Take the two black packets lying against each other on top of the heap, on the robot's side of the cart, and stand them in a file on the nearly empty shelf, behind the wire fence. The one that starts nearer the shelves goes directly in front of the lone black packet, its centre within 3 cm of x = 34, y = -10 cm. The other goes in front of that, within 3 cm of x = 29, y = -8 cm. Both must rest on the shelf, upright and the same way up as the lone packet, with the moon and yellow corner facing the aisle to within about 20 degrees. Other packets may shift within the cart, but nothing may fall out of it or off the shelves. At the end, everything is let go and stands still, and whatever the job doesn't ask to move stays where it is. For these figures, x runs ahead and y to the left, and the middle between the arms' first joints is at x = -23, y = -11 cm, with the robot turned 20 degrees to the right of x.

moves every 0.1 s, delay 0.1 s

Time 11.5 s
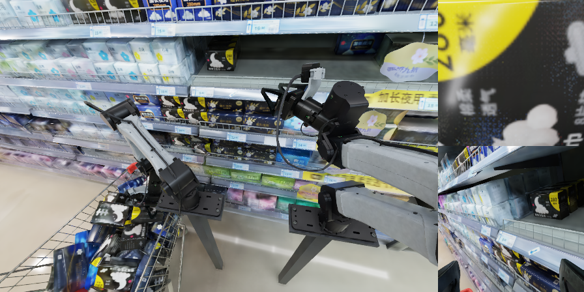C547 R530575372438487577574524563075 L406698340476577441465549580098

hold
L500500500500500500460
L500500500500500500460
L500500501501500500460
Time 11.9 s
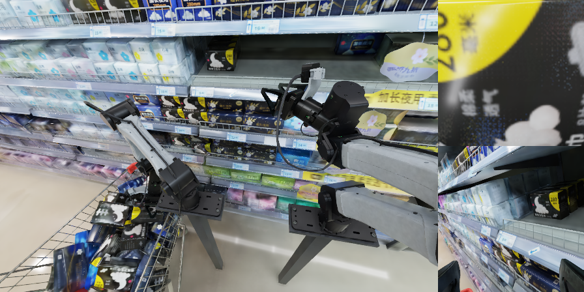C547 R530575372438487577574524563075 L406698340476577441465550579089

L500500501501500500460
L500500501501500500460
L508486509502498498490
L516472518502496496490
L524460522502499494490
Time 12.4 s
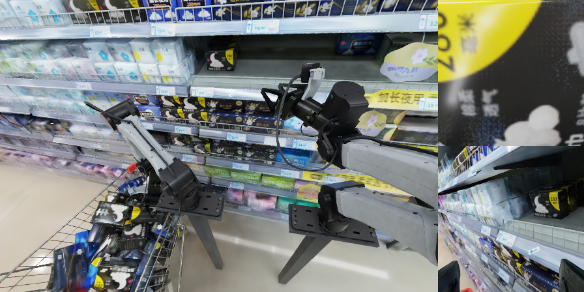C547 R530575372438487577574524563074 L407698340477577441465550579089

L528452526503503494490
L529452536509520493490
L530454542514534490490
L533453542515547488490
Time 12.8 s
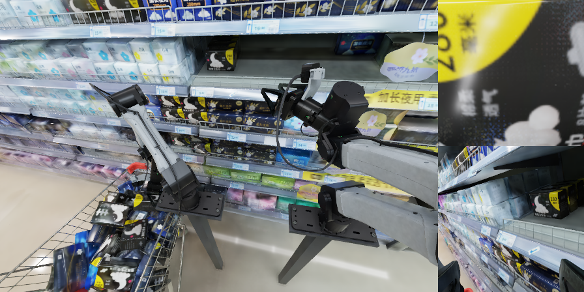C547 R530575372438487577574524563074 L415683349474581448482549586089

L530453547517553488490
L528453551518557491490
L530453552517559492490
L532454550515561494490
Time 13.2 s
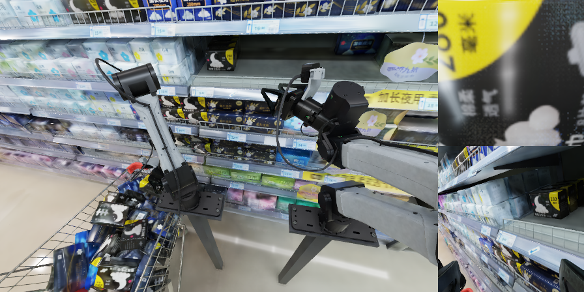C547 R530575372438487577574524563074 L425669356464589472529539587089

L533454550514561496490
L538454547513564497490
L543454545512566498490
L548454538510568500490
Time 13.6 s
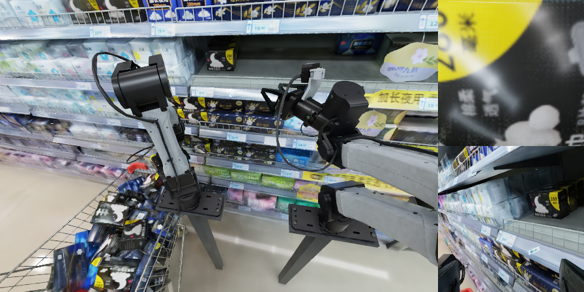C547 R530575372438487577574524563074 L436653371462592511581527552089

L551454533509569502490
L554454528510569504490
L557453526511570506490
L560450524513569509490
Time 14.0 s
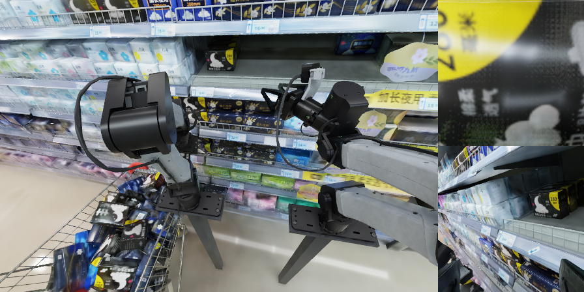C547 R530575372438487577574524563074 L449638379475588540595530494089

L561448522515569510490
L562442523520568512490
L563435525525566512490
L566426528531565512490
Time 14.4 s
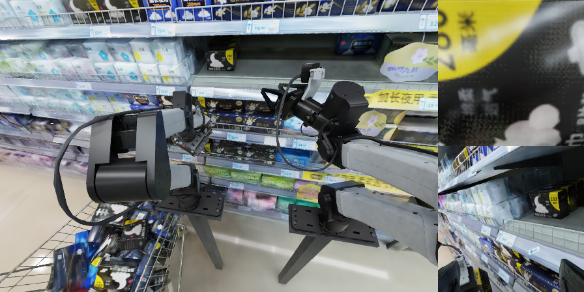C547 R530575372438487577574524563074 L462629381493584554575540447089

L567422528534564511490
L568419526538562512490
L569416524542560511490
L571412525548559510490
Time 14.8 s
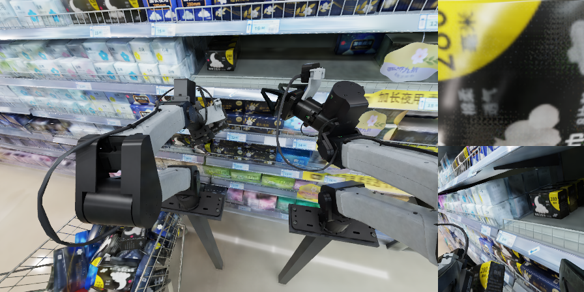C547 R530575372438487577574524563074 L480614386523573565523561424089

L572406528553558508490
L572404528558555506490
L572404526560553505490
L562414519555545502490
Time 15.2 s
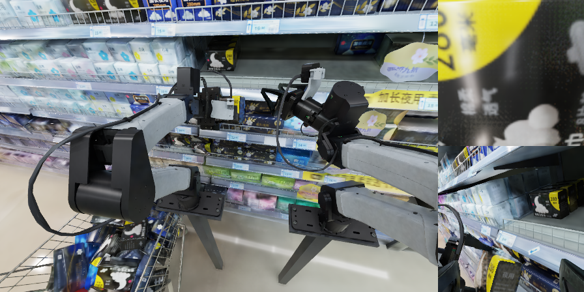C547 R530575372438487577574524563074 L494603391547557567485580442089

L551418514550537500490
L537427508540526496490
L527436504532518495490
L521444502525513494490
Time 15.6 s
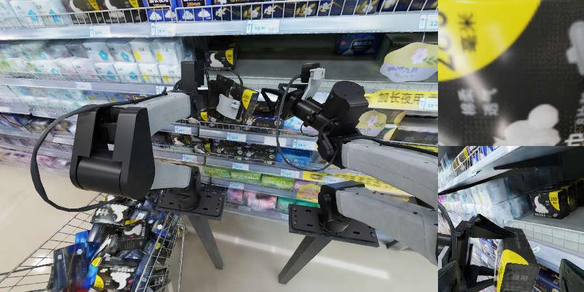C547 R530575372438487577574524563074 L504595395564543564468590472089

L518448501521511493490
L517450501520509493490
L516451501519509492490
L514456501517507493490
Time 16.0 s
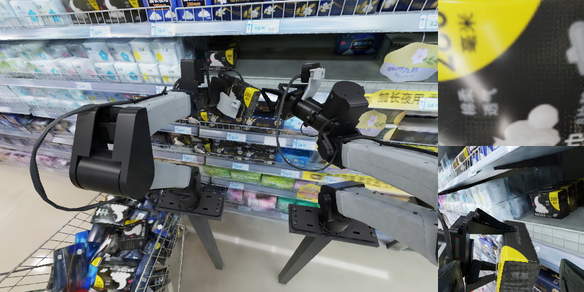C547 R530575372438487577574524563074 L507590395568537563467592481089

L509464501514505494490
L505473501511503496490
L502482502508501497490
L501489502505500498490
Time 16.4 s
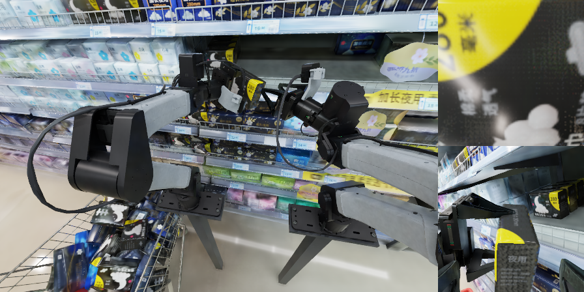C547 R530575372438487577574524563074 L509583395572529563470595490089

L499495502
L499499501
hold
L499503501
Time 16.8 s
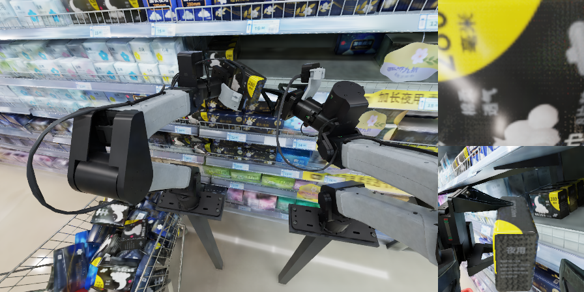C547 R530575372438487577574524563074 L510581396573525564472596495089

L499503501
L499503501
L499503501
L499503501
L499503501
L499503500
L499503500
R497501505 L499503501
R494502511 L499503501
R489501519 L499503500
R486496525504501500500 L499503500
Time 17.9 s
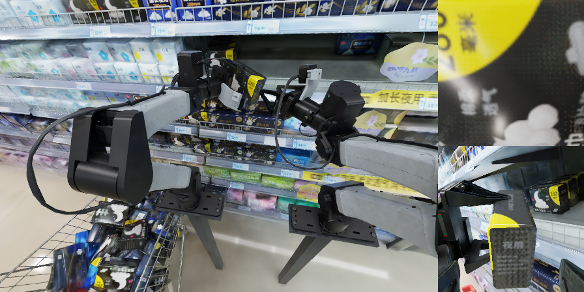C547 R529578374437491577573527563074 L510581396573525564472596495089

R484487526507502500500 L499503500
R485482526509503501500 L499503500
R489478520511503501500 L499503500
R493480515510504500500 L500503500
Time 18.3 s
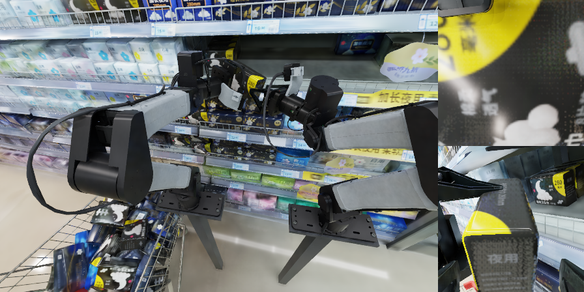C547 R522580384436494576572529563074 L510581396573525564472596495089

R498484508509504500500 L499503500
R500485503508503500500 L500503500
R501489502506502500500 L500503500
R501491501506502500500 L500503500
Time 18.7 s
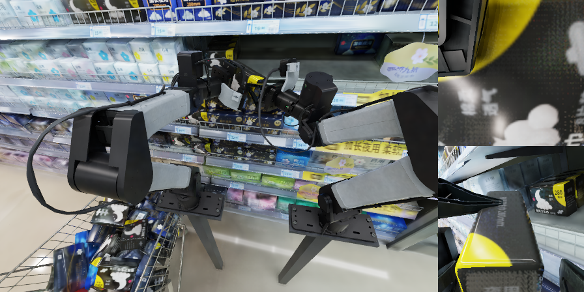C547 R521579386437491577573527563074 L510581396573525564472596495089

R501491501505502500500 L500503500
R501492501505502500500 L500502500
R500493500504501500500 L500502500
R500495500503501500500 L500502500
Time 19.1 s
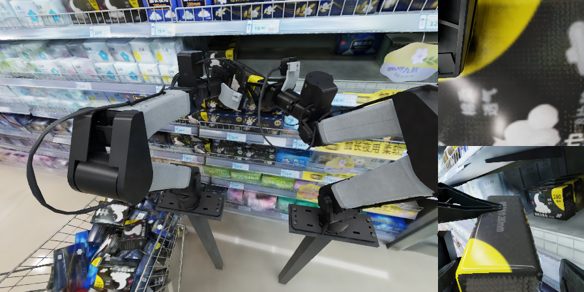C547 R522577386438489578574526563074 L510581396573525564472596495089

R500497500 L500502500
L500502500
L500502500
L500502500
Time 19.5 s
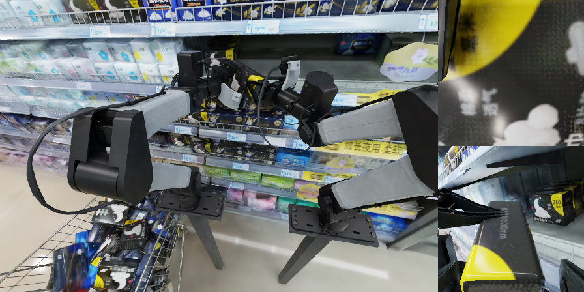C547 R522576386438488578574524563074 L510581396573525564472596495089

L500502500
R499501500500500500460 L500502500
R500501500500500500460
R500501500500500500460
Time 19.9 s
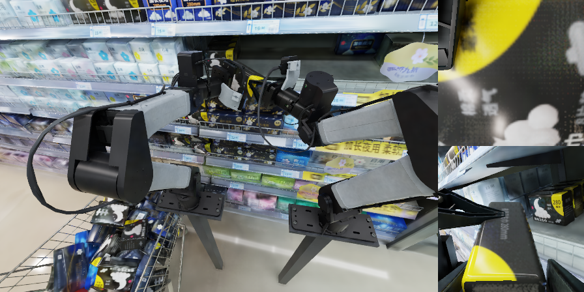C547 R521576386438487577574524563048 L510581396572525564472596494089

R501501501500500500460
R501501500500500500460
R501501500500500500460
L500501499500500500514
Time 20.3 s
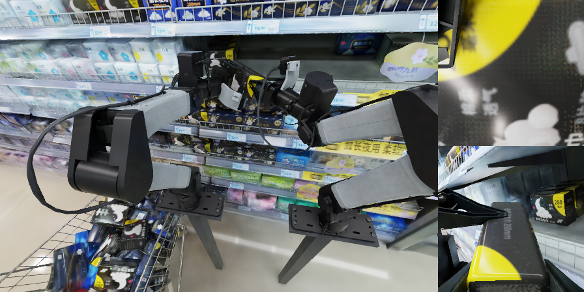C547 R521576386438487577574524563047 L510581396572525564472596494089

L500501499500500500511
L500501499500500500510
hold
hold
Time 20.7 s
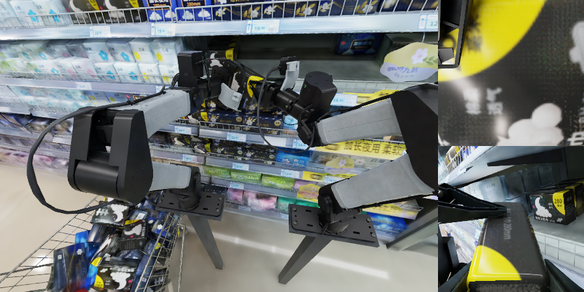C547 R521577386438488577574524563047 L509581396572525564472596494097

hold
L489502485497501501500
L478502471494502502500
R504495506504503500490 L463504465489497502500
R508491513507506500490 L456509464485493503500
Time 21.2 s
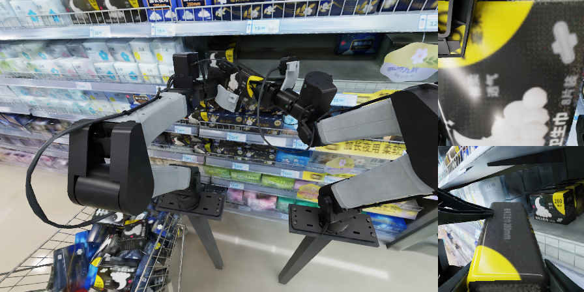C547 R521577386438488577574524563047 L505580393571526566472596492097

R514484525513511500490 L445534478470479505500
R521475535518515501490 L437551490458468507500
R522467535521516501490 L437549495458465507500
R521462529522515502490 L437543494461464507500
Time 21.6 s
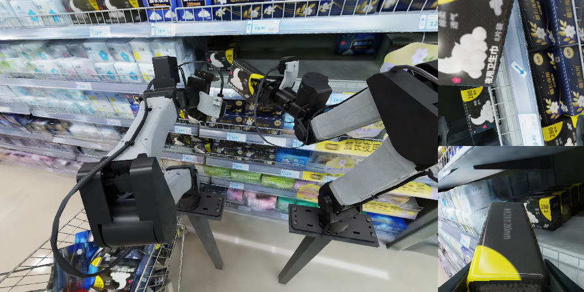C547 R524577393444484581579519558047 L487588388552546572474589462097

R517465519519512502490 L439541490466465505500
R514471514516510502490 L440537488469466504500
R512478511512508501490 L440539486471466503500
R510483510509507501490 L441537485473465502500
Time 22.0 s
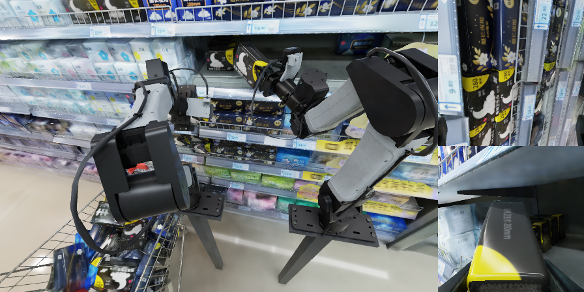C547 R527571400453471583585512552047 L468603387525573564492567426097

R508486507506505501490 L440540481474463502500
R506489505505504501490 L439542478474461502500
R505492504503503501490 L438546473474459503500
R505494504502503501490 L439550468475458503500
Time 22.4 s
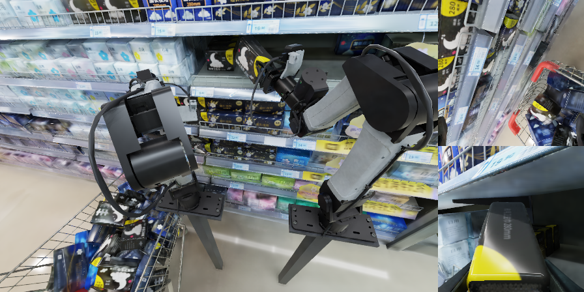C547 R529568401455466583586509550047 L446618381499590544527542413097

R505495504502503501490 L440551463477457504500
R504495504502502501490 L441551462480456505500
R504496504 L442548461483455508500
R502498502 L443547460485455510500
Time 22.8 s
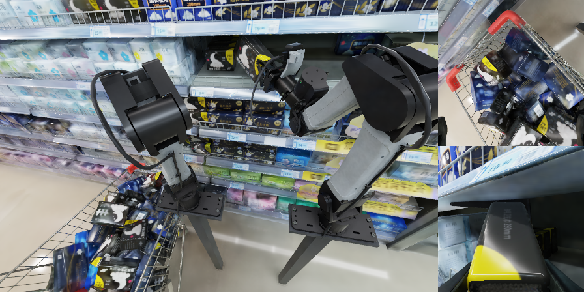C547 R529567402457465583587509549047 L430636369484598515563522426097

L445546457487455513500
L447545454489455515500
L450543449490454517500
L452540446491454519500
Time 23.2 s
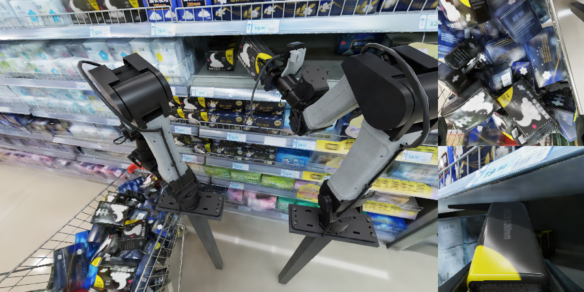C547 R530567402457464583587509548047 L417650356476597493587519454097

L455538443492453522500
L458536440492453525500
L464540443490460520500
L468543447488467513500
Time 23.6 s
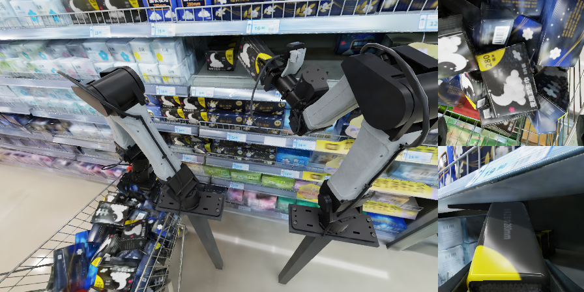C547 R530567402457464583587509548047 L407665337470590470595530495097

L475537461490478506500
L476528475492487503500
L482513487495494503500
L490506492496498501500
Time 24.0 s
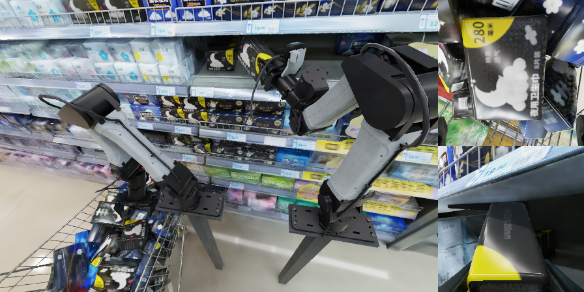C547 R530567402457464583587509548047 L401677325475586456593535515097

L497501493496499500500
L499501493496500499500
L499501493496500499500
L499501493496500499500
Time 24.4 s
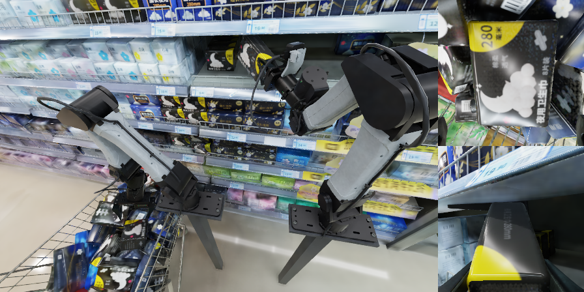C547 R530567402457464583587509548047 L400678325474586455592536516097

L500502494496500499500
L500501496497500499500
L501501497
L501500498
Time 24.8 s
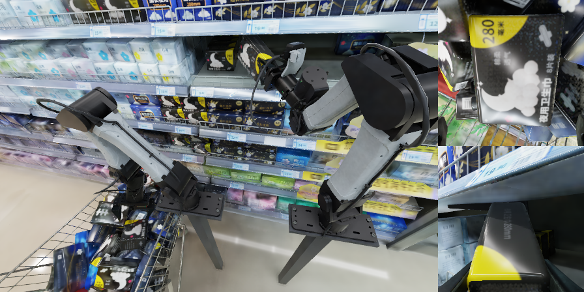C547 R530567402457464583587509548047 L399678324474584453592537516097

L502500499
L502500499
L503501499
L503501499
L503500499
L502500500
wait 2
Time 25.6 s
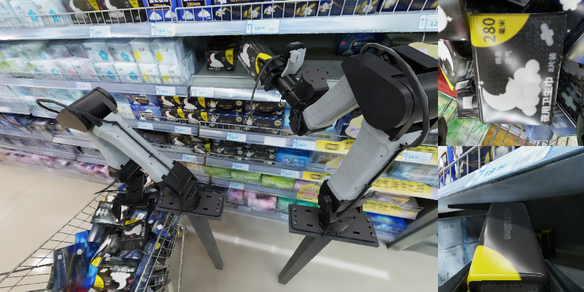C547 R530567402457464583587509548047 L399678324475584452592537516097

hold
hold
hold
hold
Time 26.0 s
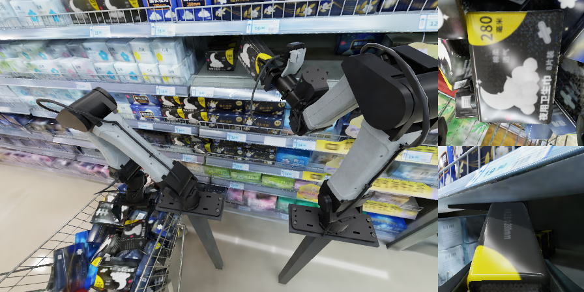C547 R530567402457464583587509548047 L400678323475584452592536516097

hold
R500499510 L498506496500499498500
R500497520500500501490 L497512492499498496500
R498497531501497501490 L497519487498497494500
R497497536501493501490 L499523484497497493500
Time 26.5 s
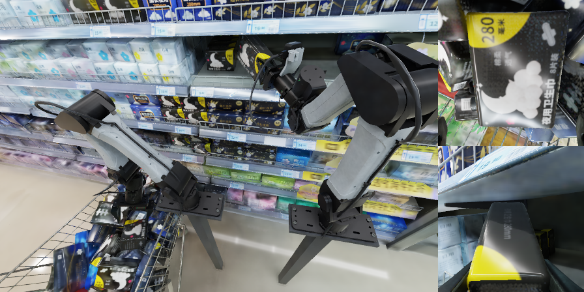C547 R529567408458465584587509548047 L398681322478584451592534517097

R497506538499490498490 L500522485498498493500
R496512538497488496490 L500520486498498494500
R496518532494483493490 L499518488499498495500
R495525528490479491490 L498519489499499495500
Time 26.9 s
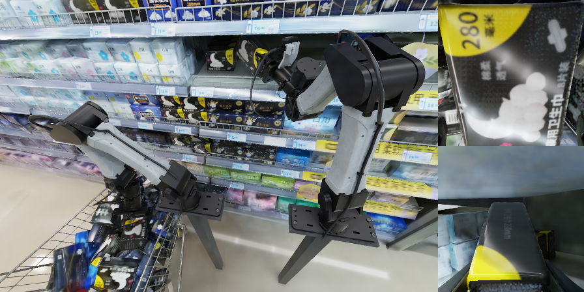C547 R530569419452466581584507553047 L397687318484584448594529520097

R494528519486476490490 L500518489499499495500
R491529512483474490490 L501516490499499496500
R487529506482473489490 L502510493500499497500
R485528503482473488490 L502505496
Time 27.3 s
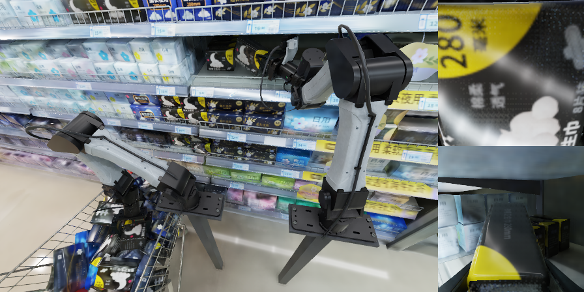C547 R530574427432478570571502570047 L397693314489584447594525521097

R483528503483474488490 L501502499
R481529502483474488490 L502502499
R474527505485473489490 L502502499
R468525507486473491490 L503502499
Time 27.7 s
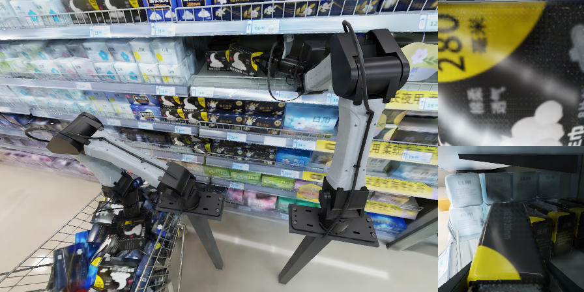C547 R525577430415493552552502585047 L396693314489584447594525521097

R465522511488475493490 L503502500
R462521512490477494490 L502502500
R458520512492480495490 L502501500
R458518512494484495490 L501501501
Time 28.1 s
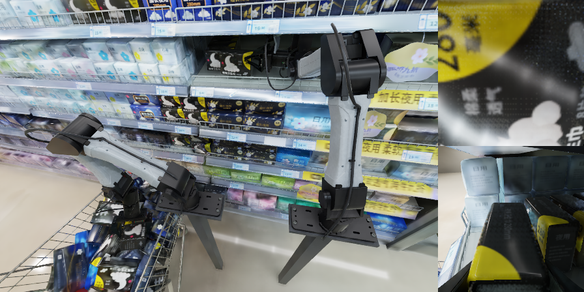C547 R516578437406500534534501594047 L397693314490584447595525521097

R461517516495490496490
R463515521496495496490
R469515519496497497490
R475515516496498497490
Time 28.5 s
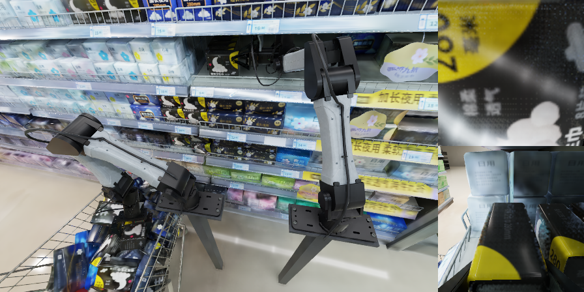C547 R505579442403501526526498596047 L397693314490584447595524521097

R485508513499500498490
R492500513502501499490
R496500510
R497502506
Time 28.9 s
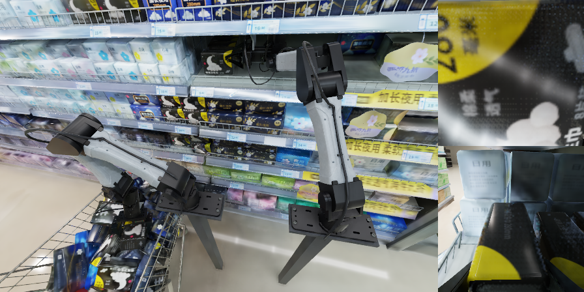C547 R501579446403501525525494597047 L397693314490584447595524521097

R497507503
R497510503497501499490
R497510503497501499490
R497509503497501499490
